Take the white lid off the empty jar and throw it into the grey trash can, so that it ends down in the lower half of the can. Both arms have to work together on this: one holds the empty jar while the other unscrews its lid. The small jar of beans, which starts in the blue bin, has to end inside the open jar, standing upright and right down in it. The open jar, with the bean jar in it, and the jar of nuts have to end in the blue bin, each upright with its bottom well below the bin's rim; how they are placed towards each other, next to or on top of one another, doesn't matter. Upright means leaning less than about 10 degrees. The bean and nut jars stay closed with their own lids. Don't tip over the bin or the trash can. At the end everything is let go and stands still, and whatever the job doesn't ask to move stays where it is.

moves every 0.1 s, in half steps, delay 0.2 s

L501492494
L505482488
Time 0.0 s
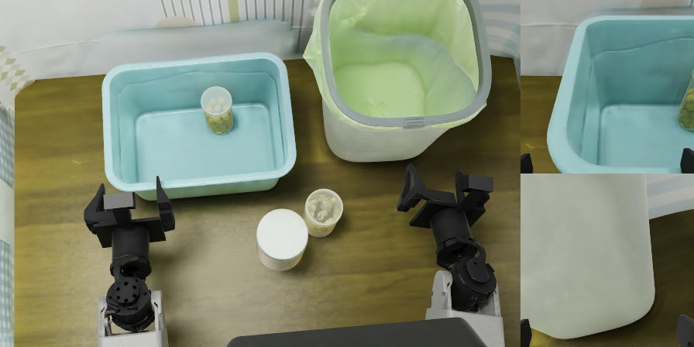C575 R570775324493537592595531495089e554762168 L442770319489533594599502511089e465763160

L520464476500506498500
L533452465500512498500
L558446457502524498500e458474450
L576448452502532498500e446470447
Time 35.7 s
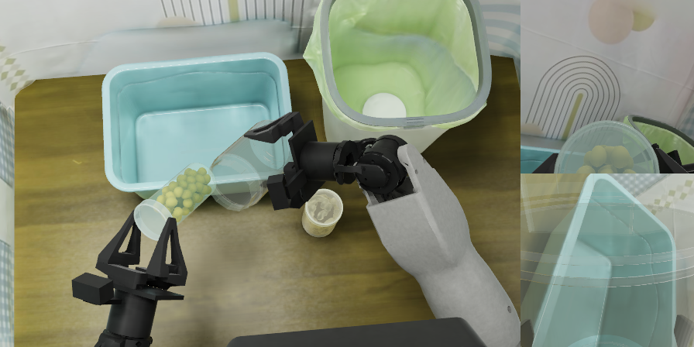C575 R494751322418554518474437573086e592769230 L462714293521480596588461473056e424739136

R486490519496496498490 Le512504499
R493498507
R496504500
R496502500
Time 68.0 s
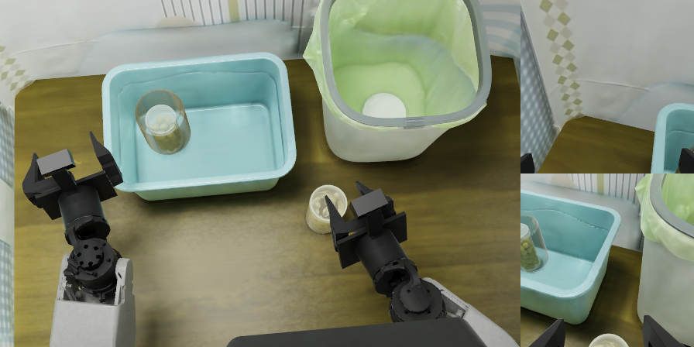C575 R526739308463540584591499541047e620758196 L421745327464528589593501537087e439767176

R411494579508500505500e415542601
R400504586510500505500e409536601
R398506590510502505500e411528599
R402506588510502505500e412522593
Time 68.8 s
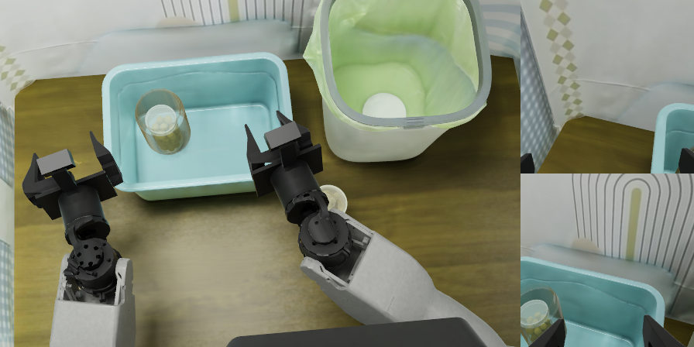C575 R495735334461527588592500540047e593769228 L421745327464528589593501537087e439767176

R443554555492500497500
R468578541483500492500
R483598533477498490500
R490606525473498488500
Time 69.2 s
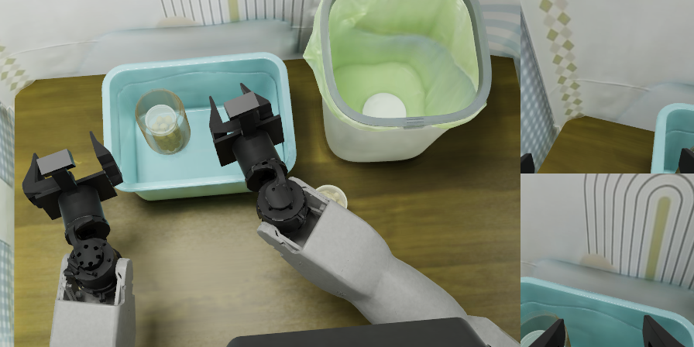C575 R483741346462527588592500540047e582769237 L421745327464528589593501537087e439767176

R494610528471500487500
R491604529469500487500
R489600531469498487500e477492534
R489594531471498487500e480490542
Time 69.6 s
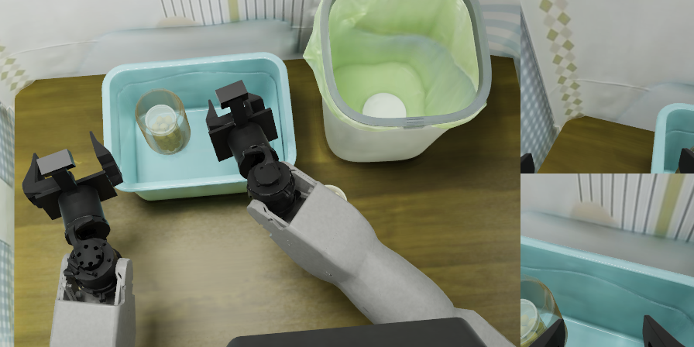C575 R482761352465545582592500540047e578769240 L421745327464528589593501537087e439767176

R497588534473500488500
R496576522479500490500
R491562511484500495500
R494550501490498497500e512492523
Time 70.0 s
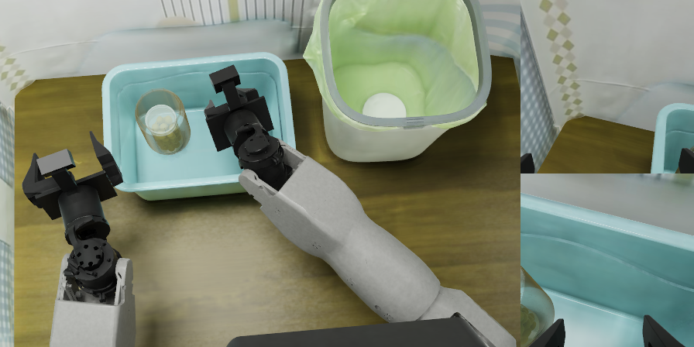C575 R481777359469561572592500540047e574767246 L421745327464528589593501537087e439767176

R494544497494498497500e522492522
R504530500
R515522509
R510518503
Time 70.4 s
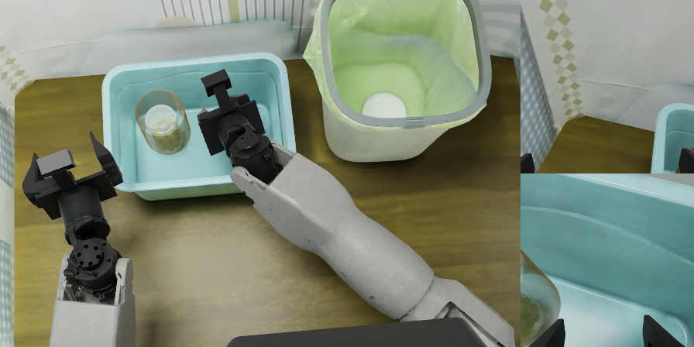C575 R478785358468566568591501541047e573766249 L421745327464528589593501537087e439767176

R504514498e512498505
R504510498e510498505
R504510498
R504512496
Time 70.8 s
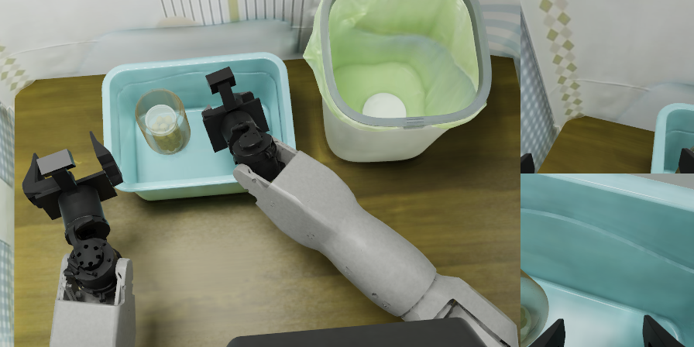C575 R479786359469565569592500540047e574766250 L421745327464528589593501537087e439767176

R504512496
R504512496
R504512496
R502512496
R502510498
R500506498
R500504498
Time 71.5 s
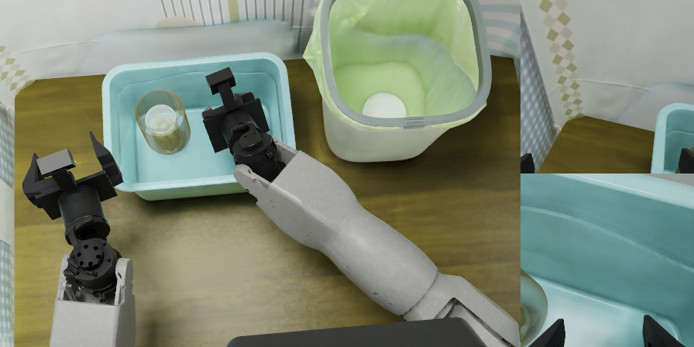C575 R479786359470565569592500540047e575766251 L421745327464528589593501537087e439767176

R500504498
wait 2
R502496498500500500519
R502486498502500502519
R503462494504500502510
R505442492508500503500e517496508
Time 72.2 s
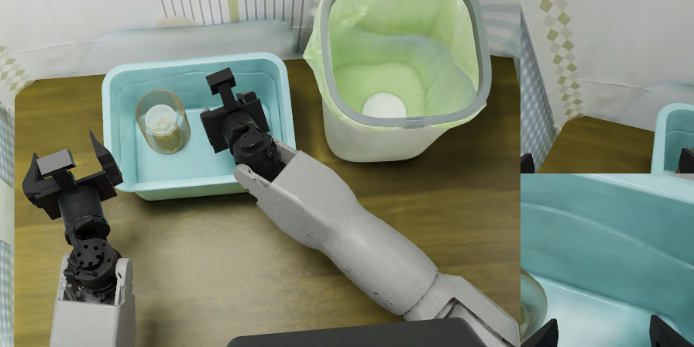C575 R480787359470566569592500540060e575766251 L421745327464528589593501537087e439767176

R505420486514500505518e528496504
R509410485517500508518
R510392479525500512511
R511384471531500515500
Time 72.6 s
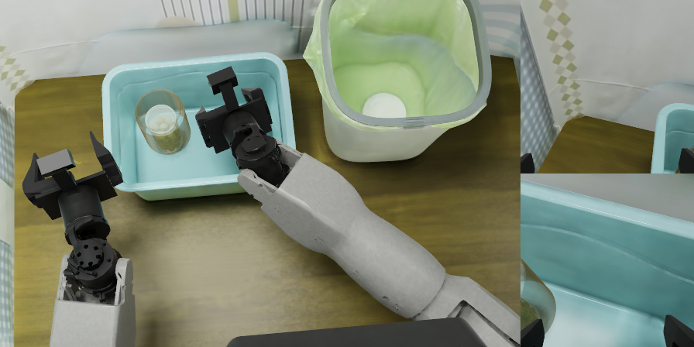C575 R480775357468561572591500540078e579766250 L421745327464528589593501537087e439767176

R516400459527500510500
R514416451523500508500
R511434437515498507500
R513448423508498505500
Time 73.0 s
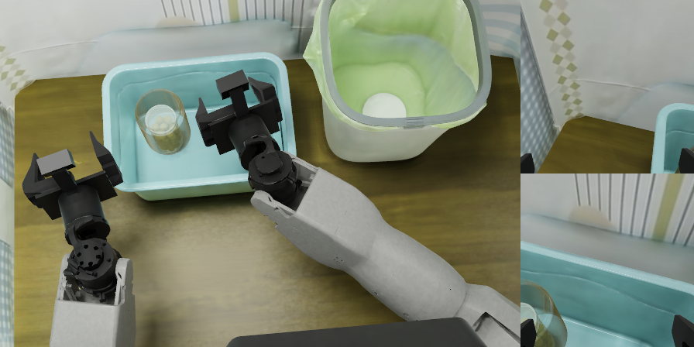C575 R483754351464544582592500540083e585766248 L421745327464528589593501537087e439767176

R511468415502498500500e504518432
R507482412498496498500e494520423
R502496432
R500494458
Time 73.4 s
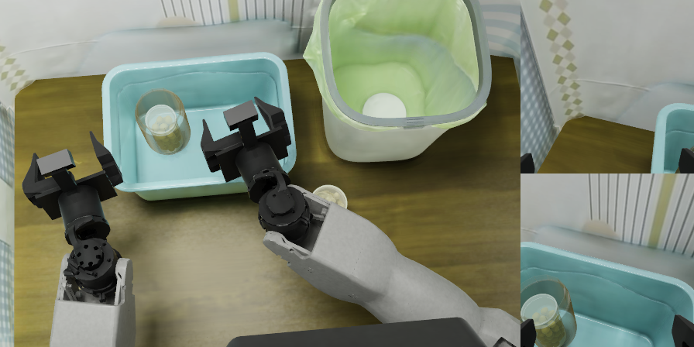C575 R485745337462538584591499541083e589767240 L421745327464528589593501537087e439767176

R501492486
R504492498e493504489
R502494500e493502491
R498496498
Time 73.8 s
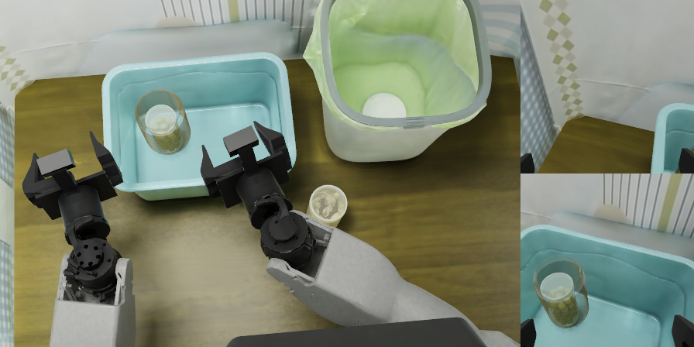C575 R485745330461540583590500543083e588769233 L421745327464528589593501537087e439767176

R496496496
R496496498
R496496498
R498496498
R498496498
R498496498
R498496498
R498496498
R498496500
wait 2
R500500500e498500498
R504502498e503502492
R512508497498500502500e508502483
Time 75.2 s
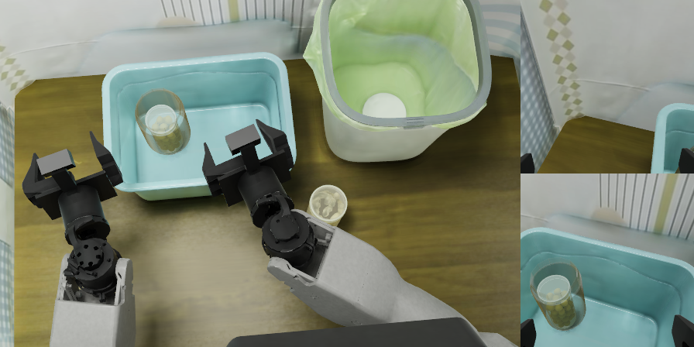C575 R486744330461540583591500542083e588770232 L421745327464528589593501537087e439767176

R522514496e513502471
R533518495498500502500e517502463
R537524489496500502500e524500456
R543528488496500502500e528500450
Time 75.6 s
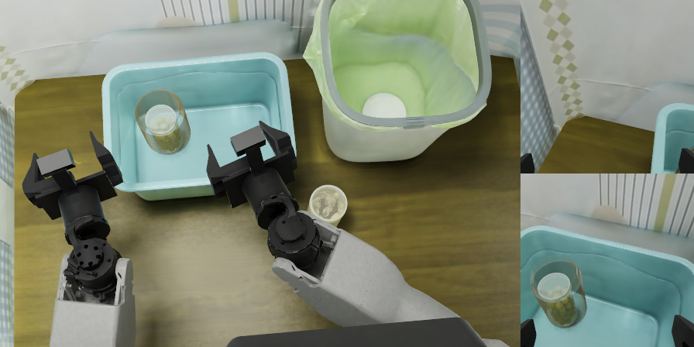C575 R488745329460540583590501543083e588770228 L421745327464528589593501537087e439767176

R549530486496498502500e531498444
R554532482e533496439
R556534479496498498500e534494435
R554534475e534492435
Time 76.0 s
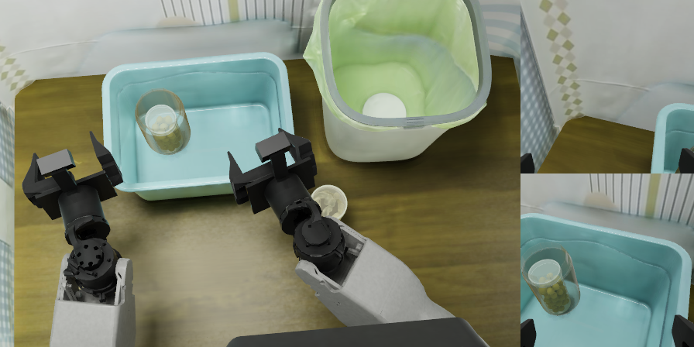C575 R496749328458540581590504544083e593770219 L421745327464528589593501537087e439767176

R557534473496498498500e536488433
R557534471496496498500e536486433
R559532469496496498500e536482433
R557530467496496496500e536480435
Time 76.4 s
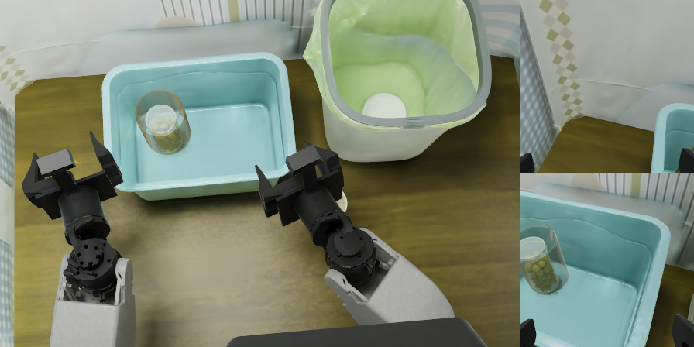C575 R505754324457542580589504545083e598769208 L421745327464528589593501537087e439767176

R553530464495496494500e533478439
R549526464495494494500e531478442
R545522466496494496500e531476446
R541522467496496496500e530476452
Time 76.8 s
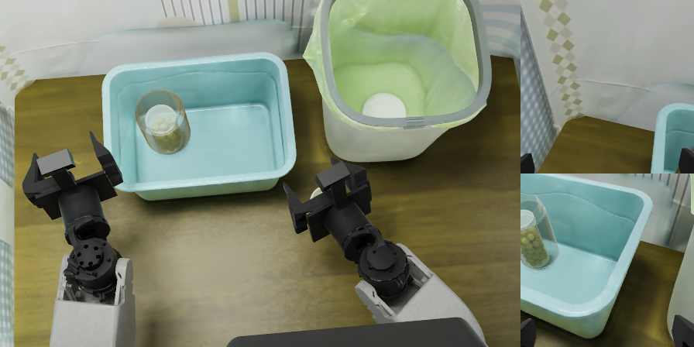C575 R517759318455545577587503549083e605765195 L421745327464528589593501537087e439767176

R535520469497496494500e526478458
R530514474499494494500e521480464
R526510480498496496500e518484471
R519510484e516486479
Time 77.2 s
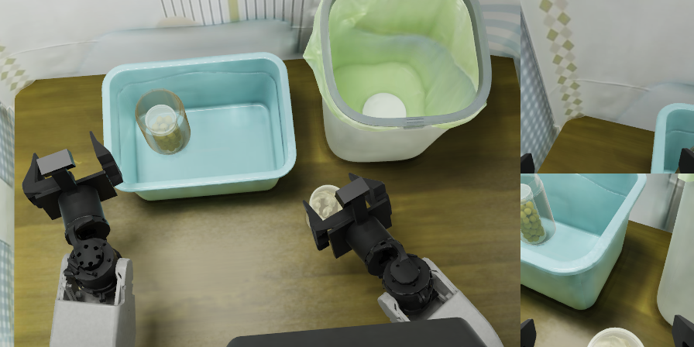C575 R524762312454548575586501552083e610761186 L421745327464528589593501537087e439767176

R511506489e511492487
R504502494e506496495
hold
hold
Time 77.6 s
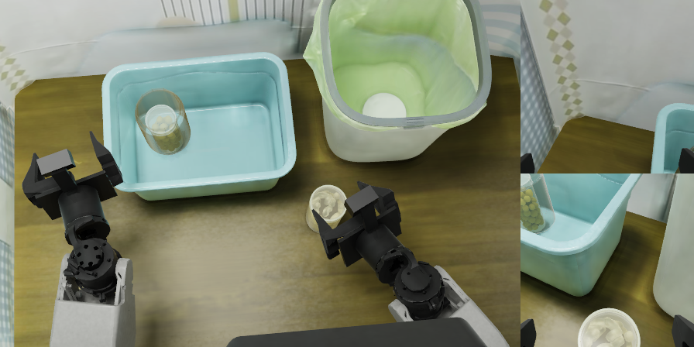C575 R527764309454549574585501553083e612759182 L421745327464528589593501537087e439767176

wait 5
R500514502496498498500
R500526504494498496500
R501552508489500491500
R499570510483500489500
R497578510481500490500e501510534
R497574514485500491500e503510538
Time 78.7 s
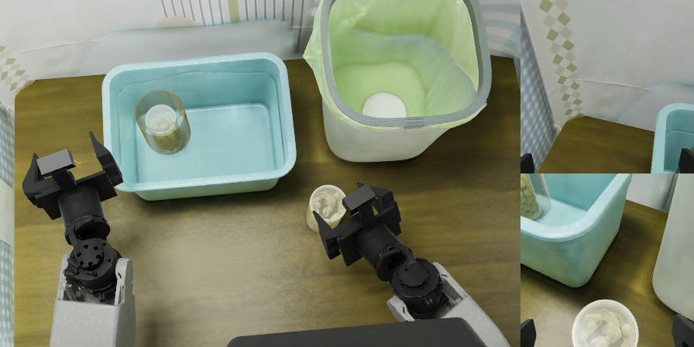C575 R528770310456555571585500553083e612759184 L421745327464528589593501537087e439767176

R497560514489500493500
R499548516493502493500
R495536514
R491534513496500500500e506504529
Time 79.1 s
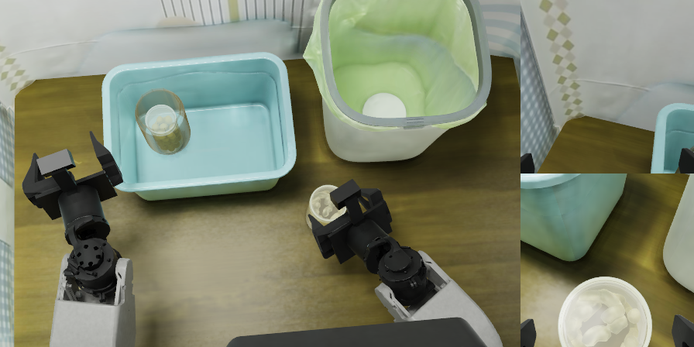C575 R527783312459564565585500553083e612761190 L421745327464528589593501537087e439767176

R493528509e514500529
R497518510
R505508510500500496463
R502506504498500498463
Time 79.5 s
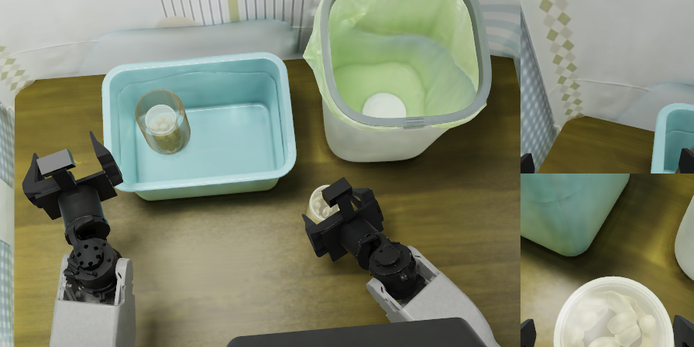C575 R525789313459566563584501554083e612762193 L421745327464528589593501537087e439767176

R502502502500500500476
R500504502500502500482e519494516
R500496500500502500482e524492520
R502484502500498500482
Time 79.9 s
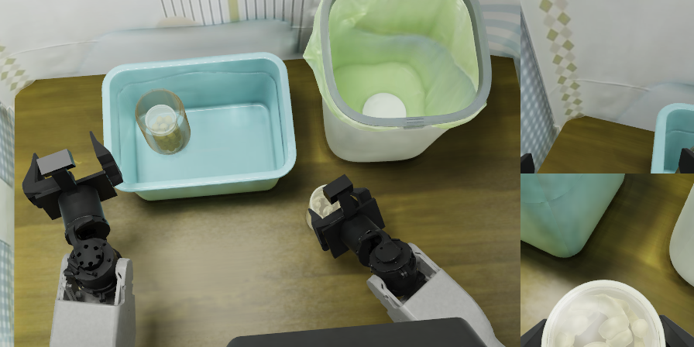C575 R525790315460566564585500553065e613762195 L421745327464528589593501537087e439767176

R502466500502498502490
R500450500506500503490
R498450504506500504490
R498464504e521492518
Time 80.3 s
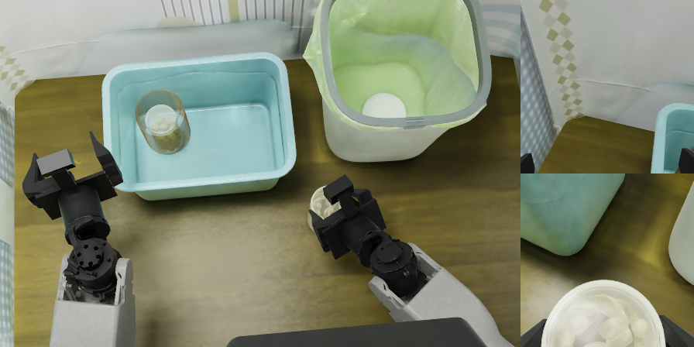C575 R526787314460566563584500554065e617760197 L421745327464528589593501537087e439767176

R500482502e521492518
R501486506
R499490506
R498492504
